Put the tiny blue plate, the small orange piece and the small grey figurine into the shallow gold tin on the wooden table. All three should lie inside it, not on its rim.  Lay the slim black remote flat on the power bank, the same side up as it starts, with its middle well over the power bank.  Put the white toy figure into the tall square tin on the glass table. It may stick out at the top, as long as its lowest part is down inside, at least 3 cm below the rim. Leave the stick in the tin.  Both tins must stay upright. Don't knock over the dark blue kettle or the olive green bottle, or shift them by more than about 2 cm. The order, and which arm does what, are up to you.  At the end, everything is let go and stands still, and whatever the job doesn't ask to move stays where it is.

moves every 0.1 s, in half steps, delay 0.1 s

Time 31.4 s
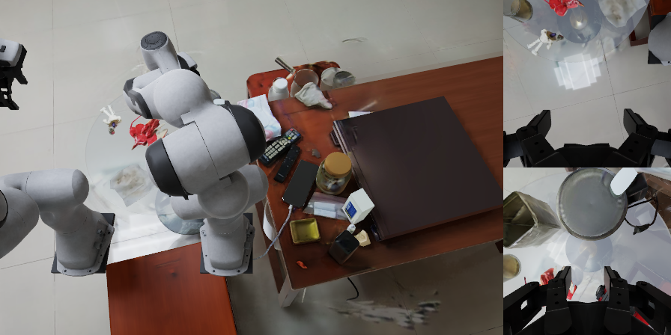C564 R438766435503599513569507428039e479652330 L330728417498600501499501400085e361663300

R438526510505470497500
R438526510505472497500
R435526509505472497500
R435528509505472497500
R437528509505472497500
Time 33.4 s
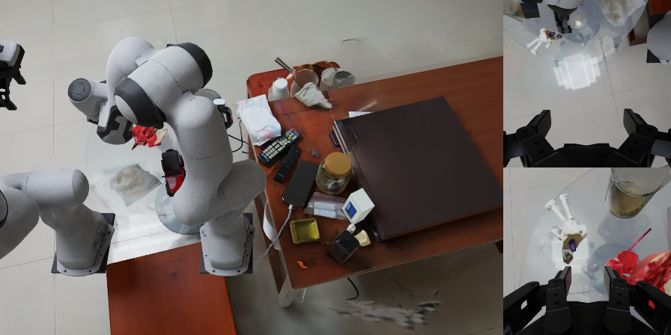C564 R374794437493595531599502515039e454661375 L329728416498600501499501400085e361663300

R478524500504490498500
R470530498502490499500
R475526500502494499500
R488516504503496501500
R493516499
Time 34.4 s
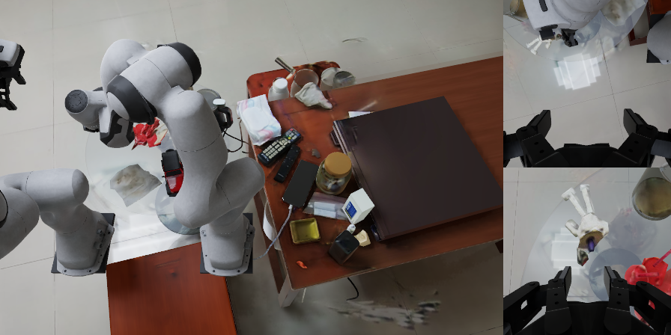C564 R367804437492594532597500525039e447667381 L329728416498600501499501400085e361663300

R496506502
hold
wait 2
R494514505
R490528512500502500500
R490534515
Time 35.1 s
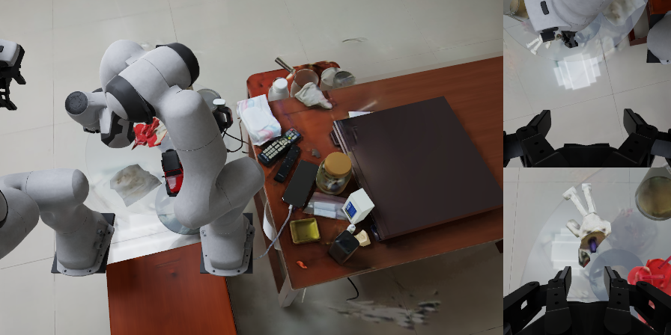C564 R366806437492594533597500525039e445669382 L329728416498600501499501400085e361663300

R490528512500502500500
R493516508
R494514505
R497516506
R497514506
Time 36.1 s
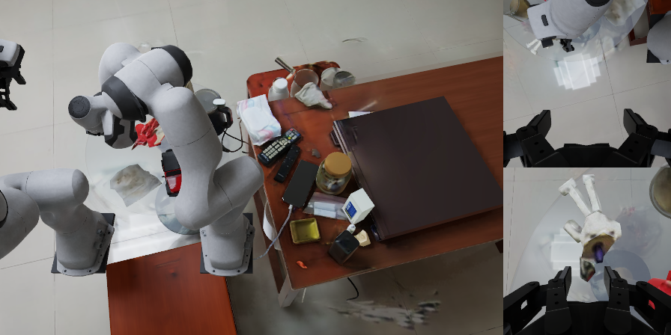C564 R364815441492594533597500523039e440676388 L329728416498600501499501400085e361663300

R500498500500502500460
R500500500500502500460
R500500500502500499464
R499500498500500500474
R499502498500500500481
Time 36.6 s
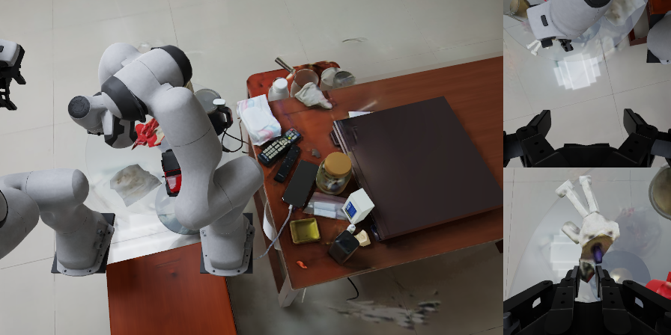C564 R364815441492594533597500523019e440676388 L329728416498600501499501400085e361663300

R502502499500500500481
R502502499500500500482
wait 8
R500478500
R500454500
R504428507500502500490
R508422511501504497490
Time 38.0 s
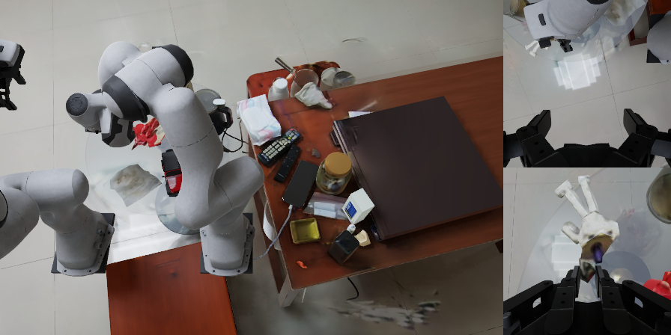C564 R364810441492594533597500523018e442673386 L329728416498600501499501400085e361663300

R511428512491510500490
R511432512482516505490
R517430516477518508490
R520430517477518508490
R520432512472520508490
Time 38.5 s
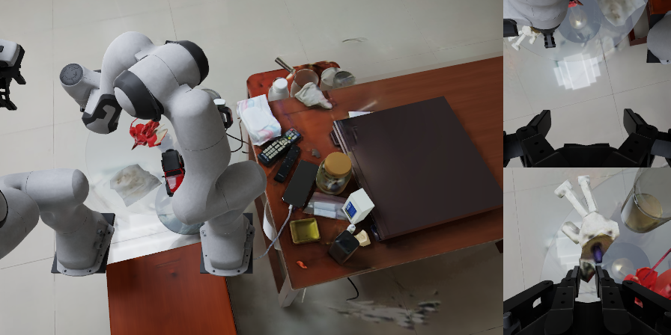C564 R367792446492597524599506509018e452665382 L329728416498600501499501400085e361663300

R519432515472522508490
R524436519470522507490
R527438517470522507490
R529442516470522507490
R530442518471524509490
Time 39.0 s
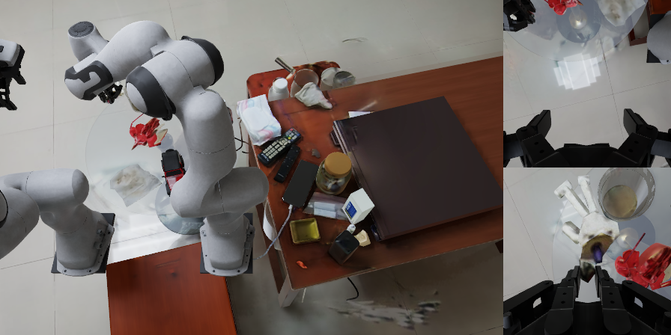C564 R373776451487599501598513485018e460662380 L329728416498600501499501400085e361663300

R530446518470524507490
R532448517470524507490
R533452519470524507490
R533456519470524507490
R536460522469522505490
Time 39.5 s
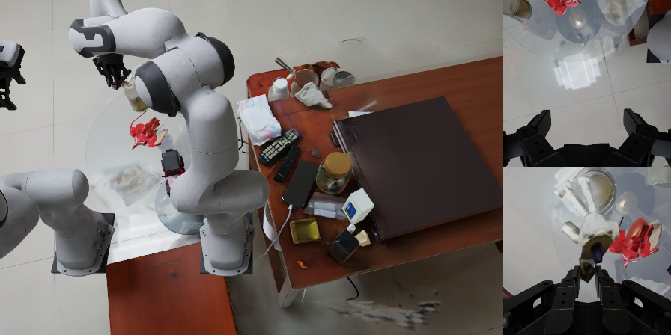C564 R382763457478595479590511459018e465662382 L329728416498600501499501400085e361663300

R535460520469522505490
R538460521469524505490
R540464520469524505490
R541466521469522505490
R541468521469522505490
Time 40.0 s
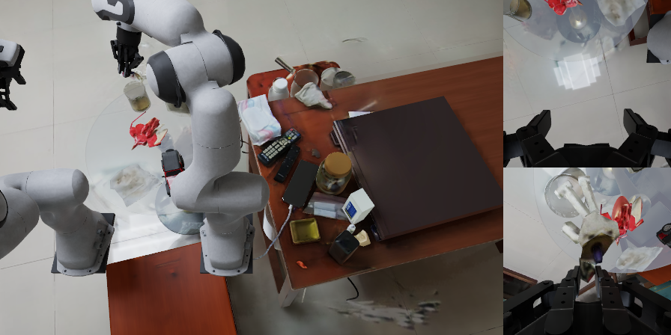C564 R392754462467585460578501438018e470665388 L329728416498600501499501400085e361663300

R543470522469522505490
R547470520470522507490
R550474521468522508490
R551476523467522506490
R553482524467522506490
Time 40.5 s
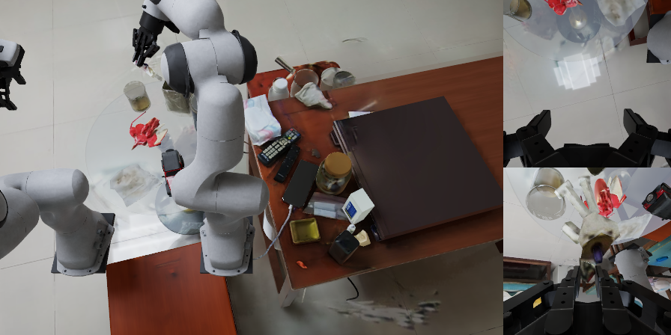C564 R405748469452569446563484424018e477670396 L329728416498600501499501400085e361663300

R552484527470520507490
R532488513482512505490
R524492512487510505490
R521494509486510503490
R534496514482510505490
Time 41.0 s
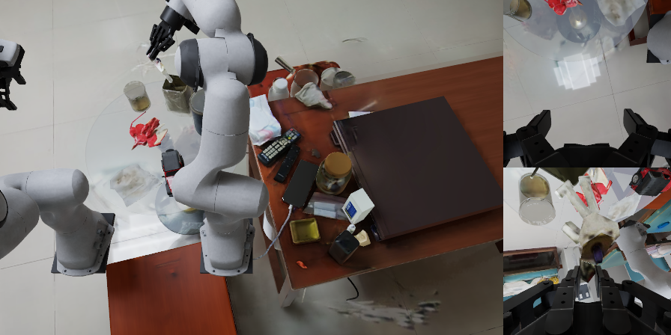C564 R415746474441556441552471420018e482676402 L329728416498600501499501400085e361663300

R532498513487508505490
R516498509490506503490
R507496505494504501490
R512498505492504502490
R514500506493504504490
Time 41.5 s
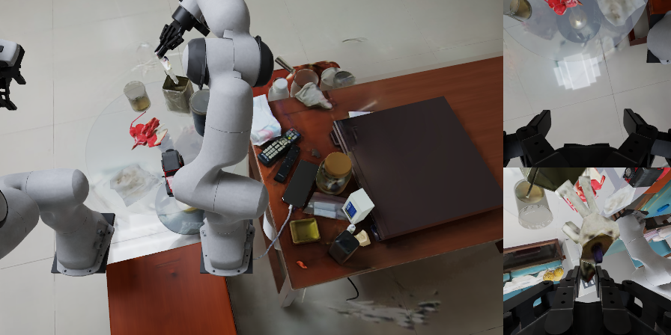C564 R421747477436548440548464420018e486679405 L329728416498600501499501400085e361663300

R512498505495502503490
R510498506494502501490
R506496503494502501490
R504496503
R502494499
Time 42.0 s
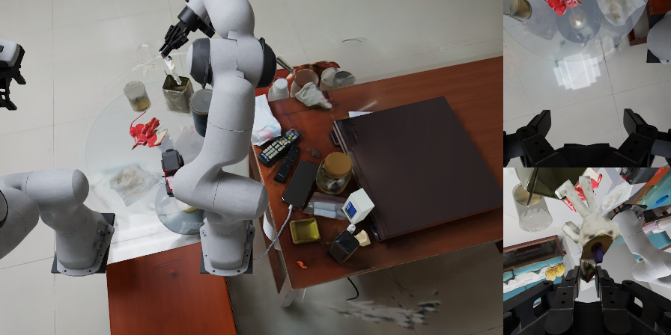C564 R424748478433544440546461420018e488682407 L329728416498600501499501400085e361663300

R499494498
R498494496
R498496496
R498496496
R499496498
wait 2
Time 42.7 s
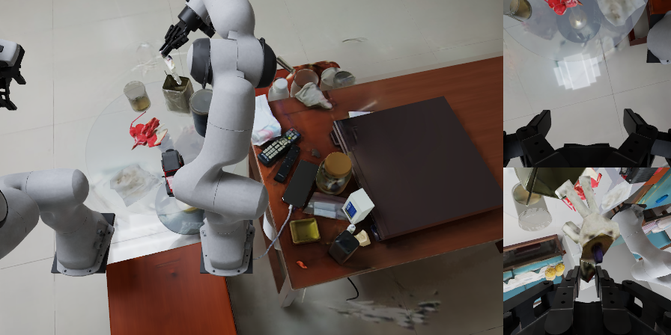C564 R424747478433544440546461420018e488682407 L329728416498600501499501400085e361663300

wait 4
R499512503501504502490
R497524506501510502490
R498538505503508501490
R499542503
R500542504
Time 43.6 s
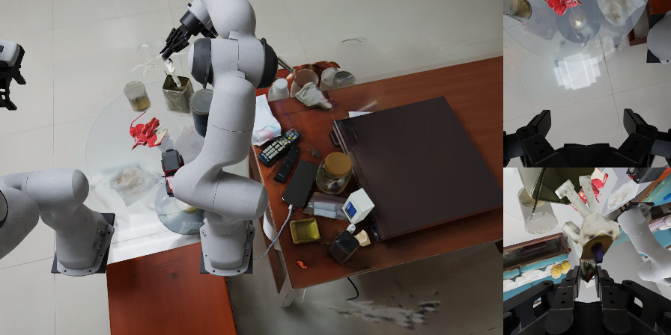C564 R424752479430544443543462418018e488682407 L329728416498600501499501400085e361663300

R501548506
R505550506
R505548504
R503548505
R500548504
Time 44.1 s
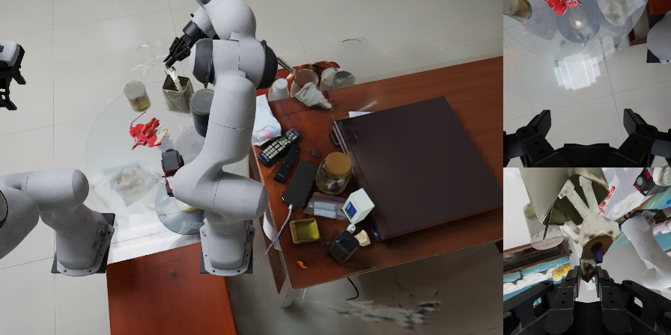C564 R424764479430544443543462418018e489686409 L329728416498600501499501400085e361663300

R501546506
R503538505
R503530505
R502516504
R499514503
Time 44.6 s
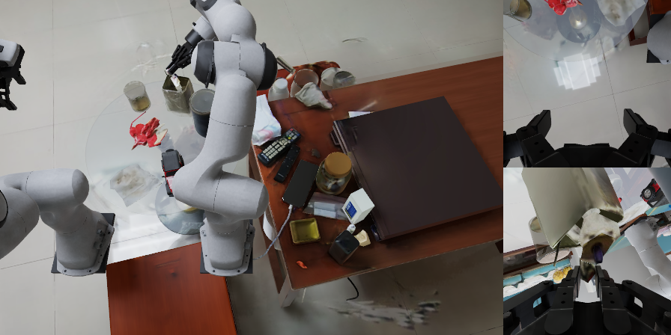C564 R425773480430544443543462418018e489690412 L329728416498600501499501400085e361663300

R501516502
R502520504
R502516504
R502512504
R501514502
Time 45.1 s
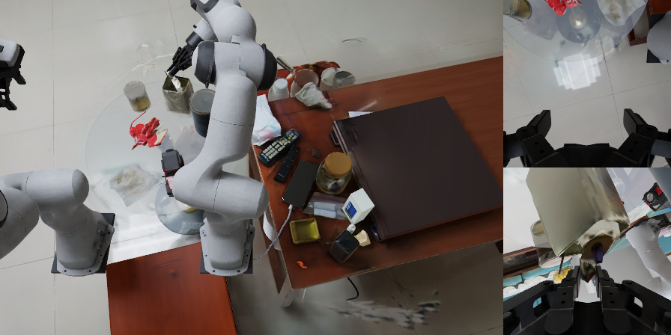C564 R425775480430544443543462418018e489692413 L329728416498600501499501400085e361663300

R501518502
R501514502
R501506502
R500502504500500500514
R501502502500500500511
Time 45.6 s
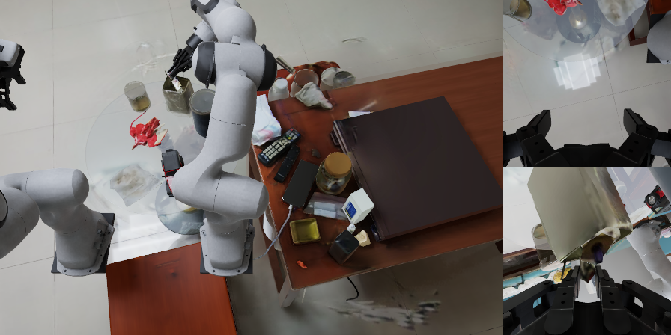C564 R425778480430544443543462418018e489693414 L329728416498600501499501400085e361663300

R501504502500500500511
hold
hold
hold
hold
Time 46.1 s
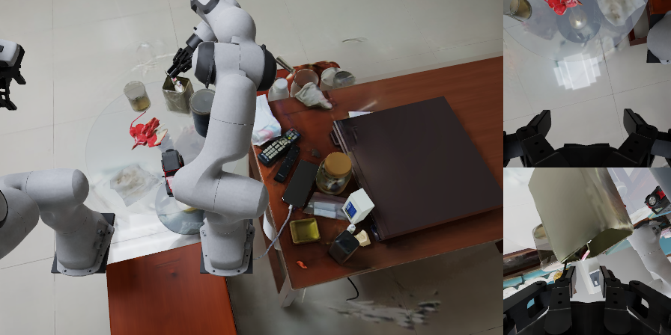C564 R425778481430544443543462418029e489693414 L329728416498600501499501400085e361663300

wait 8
R508478507
R516456514
R526438516495504496500
R526438511492508493500
R526452484485514485500
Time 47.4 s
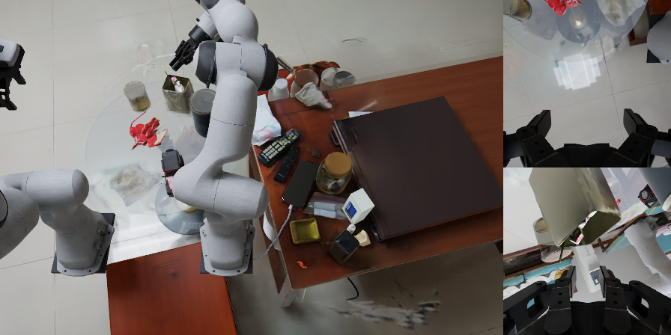C564 R429769483430544444541460418029e490691412 L329728416498600501499501400085e361663300

R527458465478518480500
R527468445477520478500
R527474443477522478500
R523488440476522476500
R520490440476522476500
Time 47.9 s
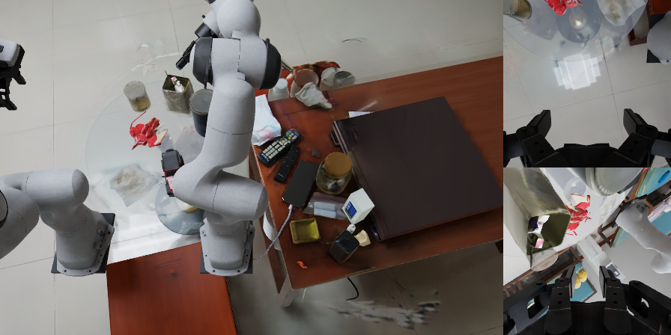C564 R436760473430546446518438424029e490678402 L329728416498600501499501400085e361663300

R518494443476522476500
R518496443477522478500
R519502445477522478500
R517504446476522476500
R515506447476522476500
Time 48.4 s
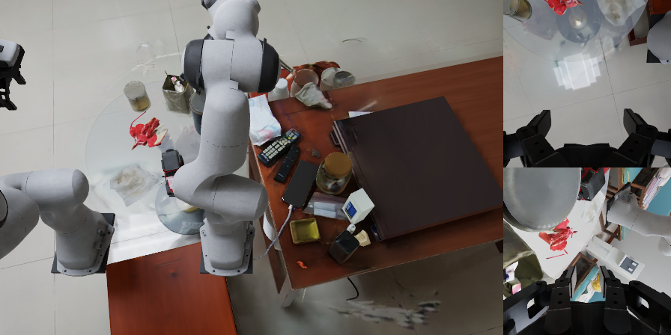C564 R442759459430550448489421439029e488666390 L329728416498600501499501400085e361663300

R513506448477522478500
R513510448477522478500
R513512448477524478500
R511512449477524478500
R511514449477524478500
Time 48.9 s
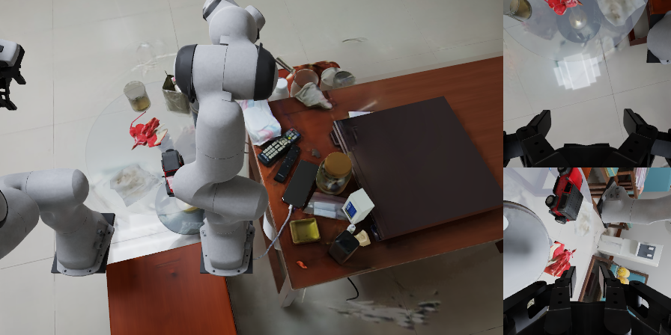C564 R446762446431552451463415463029e486660380 L329728416498600501499501400085e361663300

R512516451477524478500
R511518451477524478500
R511520451477522478500
R511522451477522478500
R512526453477524478500
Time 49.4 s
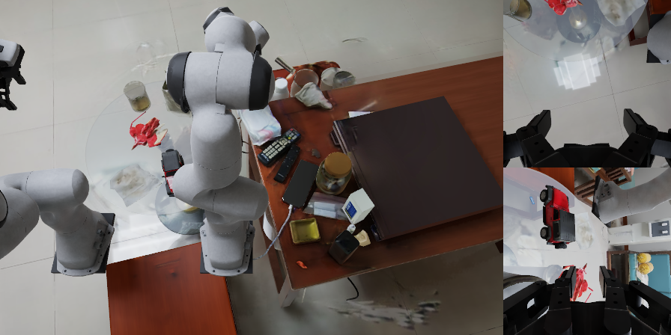C564 R449766434431555453441420492029e483656371 L329728416498600501499501400085e361663300

R511526451477524478500
R511526451477524478500
R509528452477524478500
R510530454477526478500
R510532454478524480500
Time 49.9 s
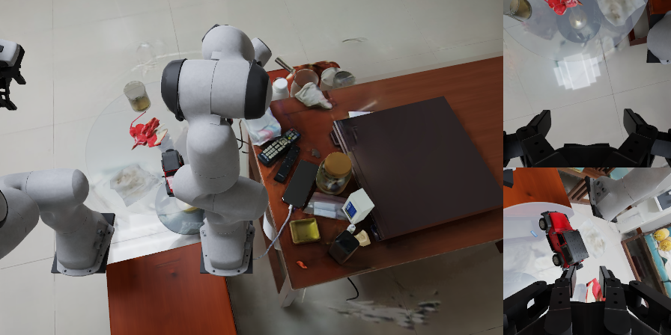C564 R451773422432558455428434523029e482653364 L329728416498600501499501400085e361663300

R510534454478524480500
R510538454477526478500
R508540455477526478500
R506542456478526480500
R504544457478526480500
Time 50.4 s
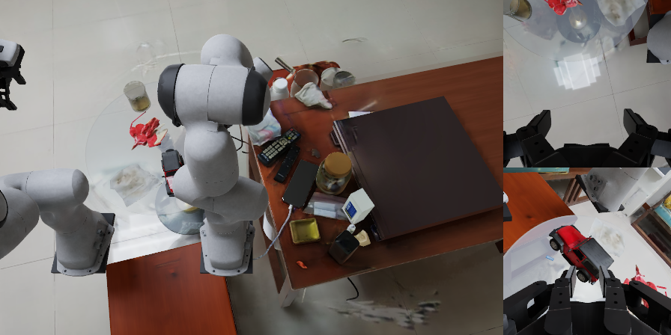C564 R454782410434561457426456552029e481652361 L329728416498600501499501400085e361663300

R506548456478526480500
R504552455478524480500
R500556457478524480500
R496562457480522479500
R493560461482520482500
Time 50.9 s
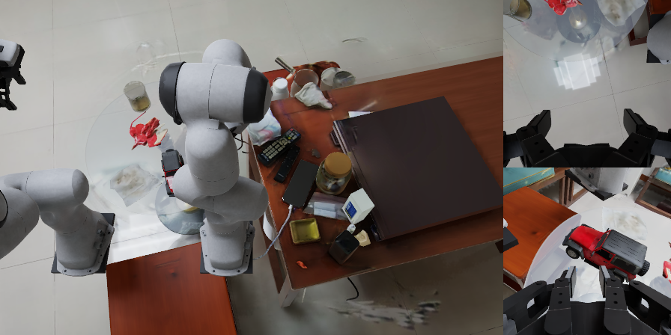C564 R455795399436564459435482574029e481653362 L329728416498600501499501400085e361663300

R492536477490512489500
R491530482491506491500
R487528484493504490500
R485534476491504491500
R491528482494504492500
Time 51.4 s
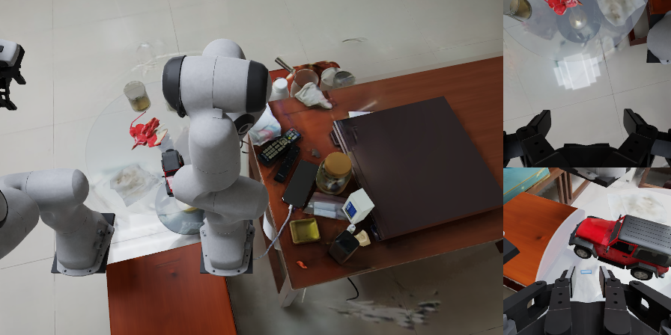C564 R452805393439566457440497580029e482655369 L329728416498600501499501400085e361663300

R493516490
R487512493
R485512490
R490512489
R491512491
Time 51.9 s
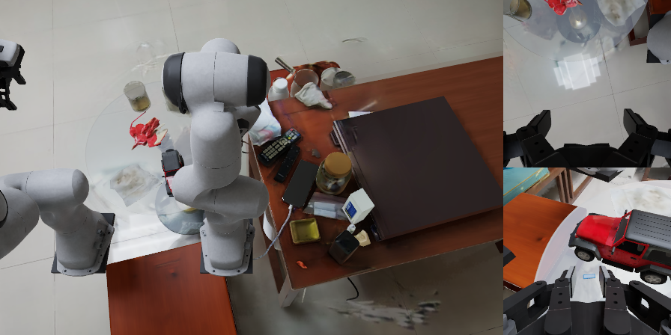C564 R450809390440567456441500581029e481656373 L329728416498600501499501400085e361663300

R492512493
R492510493
R495506496
R498502496
hold
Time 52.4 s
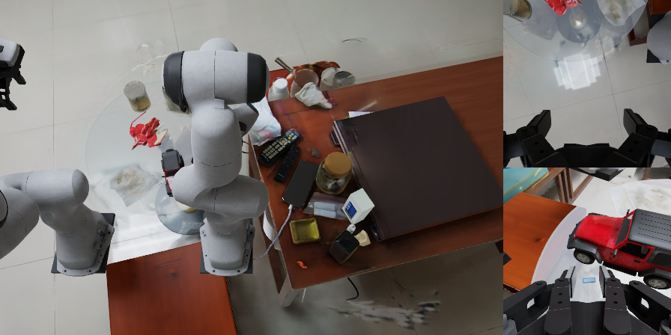C564 R448810389440567456441500581029e481657375 L329728416498600501499501400085e361663300

hold
R498504496
R495508496
R493508495
R493508495
R496510497
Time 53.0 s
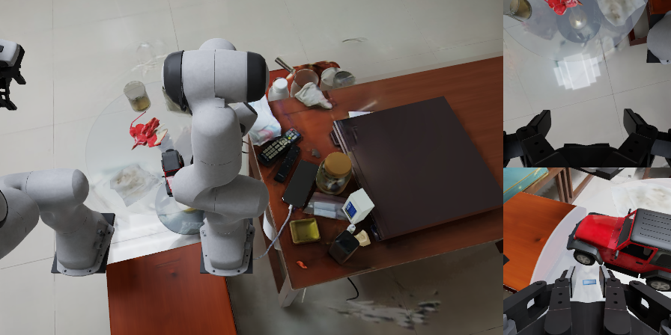C564 R447811388440567456441500581029e481657376 L329728416498600501499501400085e361663300

R499512498
R501512497
R500510500
R500508500
R500508500
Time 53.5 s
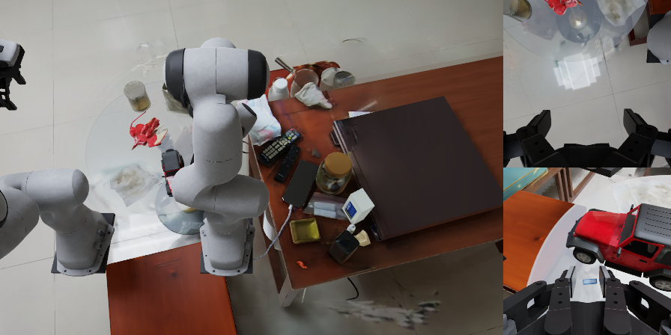C564 R447814388440567456441500581029e481659378 L329728416498600501499501400085e361663300

R500508500
R500508500
R500508500
R500500500
hold
R500498500
hold
R500498500500500500471
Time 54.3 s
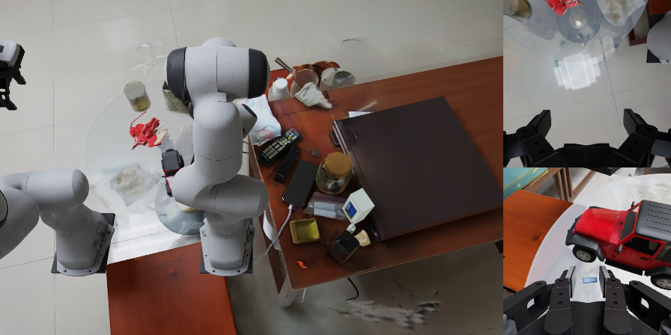C564 R447814388440567456441500581029e482659380 L329728416498600501499501400085e361663300

R502498499500500500471
R502498499500500500475
R502500499500500500484
R502500499500500500483
R502500499500500500483
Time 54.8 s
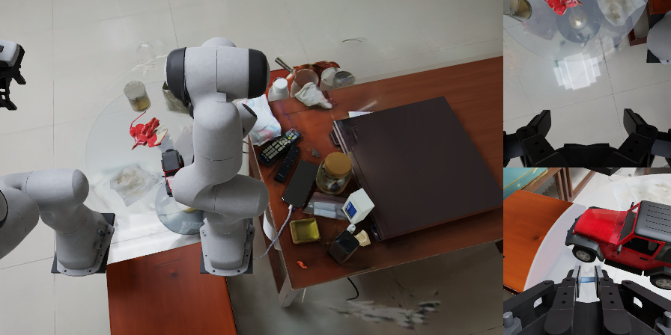C564 R447814388440567456441500581017e482659379 L329728416498600501499501400085e361663300

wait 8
R510482506
R521466514
R541458513498504496490
R554466503499506494490
R562474492499504494490
R563474491500504496490
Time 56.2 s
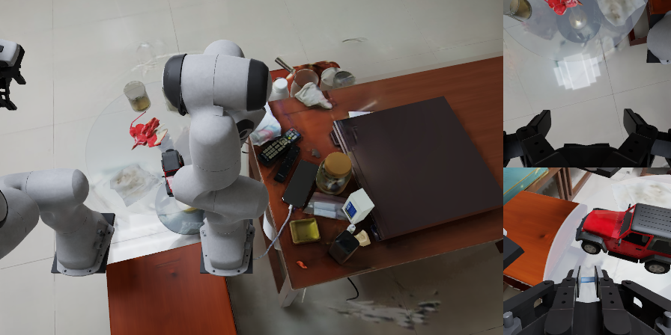C564 R456807390441569458443501582017e482655369 L329728416498600501499501400085e361663300

R563474491498506496490
R564476489500506496490
R563476483500506496490
R562476481500506496490
R560476477499508498490
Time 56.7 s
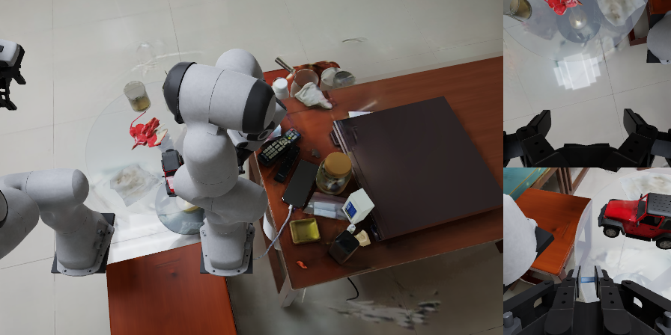C564 R472801387441571461448503585017e484652357 L329728416498600501499501400085e361663300

R562478476500510500490
R560478473502510499490
R559478471503510501490
R556478468504512500490
R555478467504514500490
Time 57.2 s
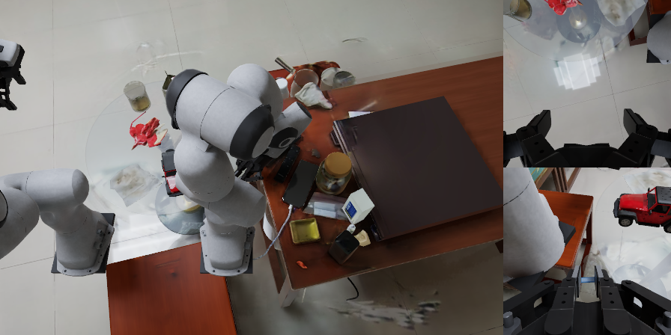C564 R488795380438572468456502590017e484651347 L329728416498600501499501400085e361663300

R556478464504516500490
R552478461504516500490
R554480460506518499490
R552480461506518499490
R551480460506518499490
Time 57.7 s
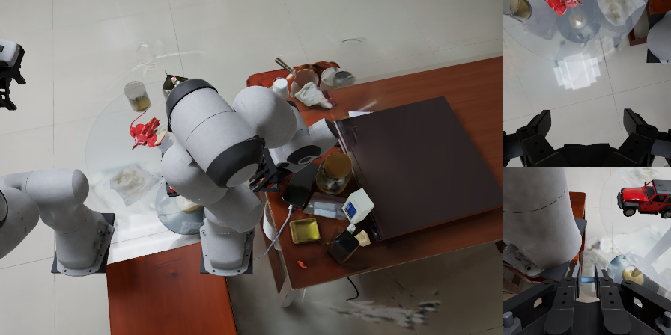C564 R502790371435573481471498596017e481651337 L329728416498600501499501400085e361663300

R552482457505518497490
R551484455506518495490
R548484454506518495490
R547488452506516495490
R546490451503516494490
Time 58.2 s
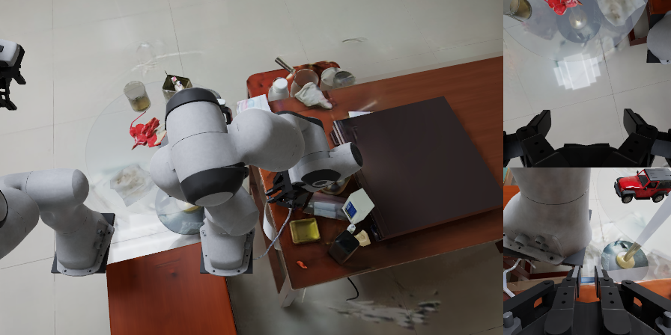C564 R514785360435576497487493599017e476651331 L329728416498600501499501400085e361663300

R545492449503516492490
R544492450503514492490
R544496445503512492490
R542502446502510490490
R526504468499506494490
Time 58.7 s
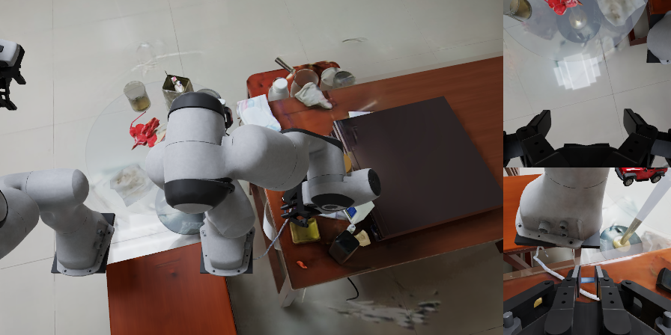C564 R526784346441581507500491600017e474652328 L329728416498600501499501400085e361663300

R522506473499510494490
R523508474496514493490
R527508465498516492490
R516506478497510495490
R514508488498506496490
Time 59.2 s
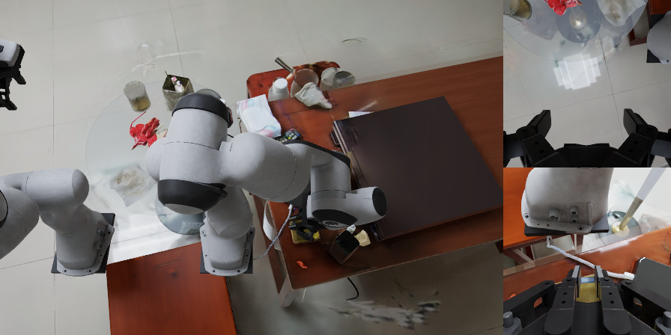C564 R531785338448584512510492599017e474652328 L329728416498600501499501400085e361663300

R514512488498506496490
R513512486500506496490
R511508490
R507510496
R505514497499502498490
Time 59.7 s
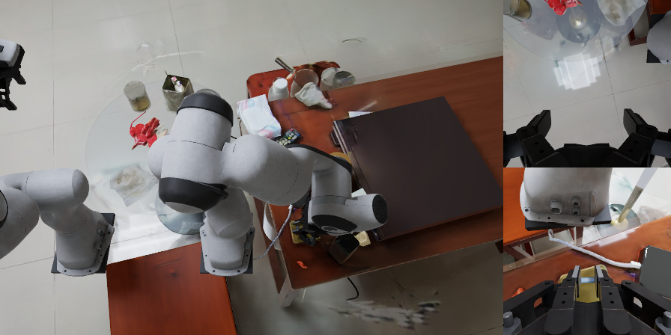C564 R533787336451586514514492599017e475652328 L329728416498600501499501400085e361663300

R504518500
R504514503
R504508503500500500514
R505504502500500500508
R503502501500500500508
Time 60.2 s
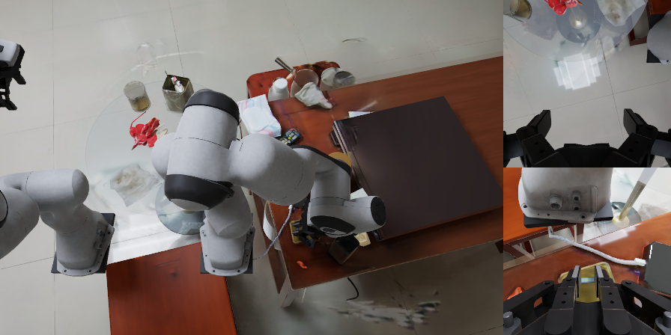C564 R534789335451586514515492599021e478652329 L329728416498600501499501400085e361663300

hold
hold
hold
hold
hold
hold
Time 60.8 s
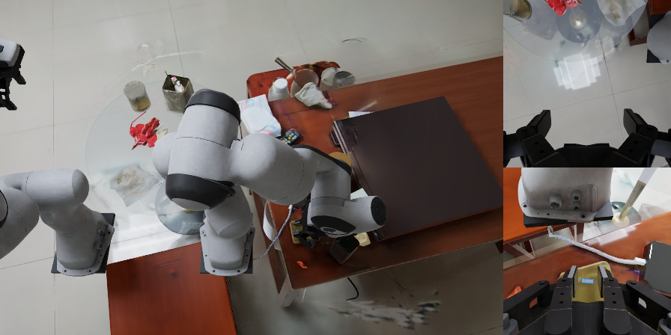C564 R534790335451586514515492599024e478652329 L329728416498600501499501400085e361663300

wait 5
R499488494500504500505
R496476488500506500505
R495466469500516500500
R494468451500524500500
R498478436499528498500
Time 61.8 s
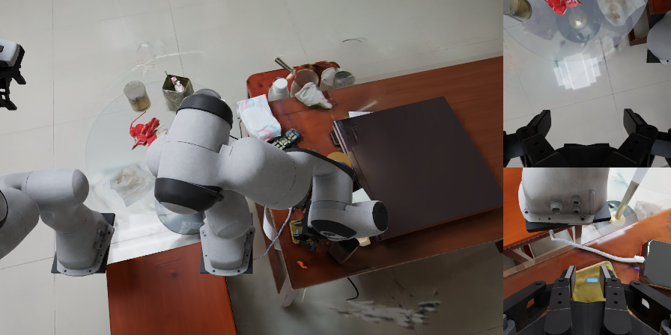C564 R534785332453586518523492597029e473652328 L329728416498600501499501400085e361663300

R504484435497528499500
R510492438492530497500
R512500442489530497500
R505504463492518497500
R504512473495514498500
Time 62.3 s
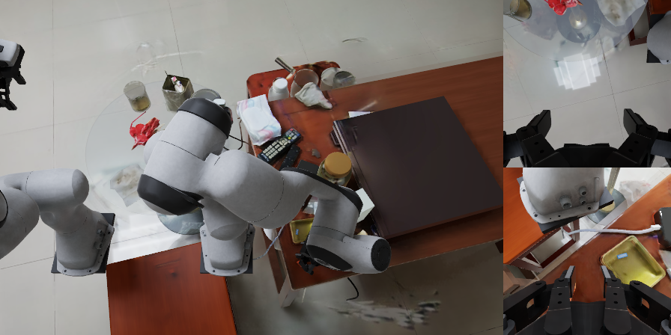C564 R536783316461588526548495588029e470652327 L329728416498600501499501400085e361663300

R507516474492514497500
R508518469492514497500
R504514478495512498500
R504514486496508497500
R501514493497506499500
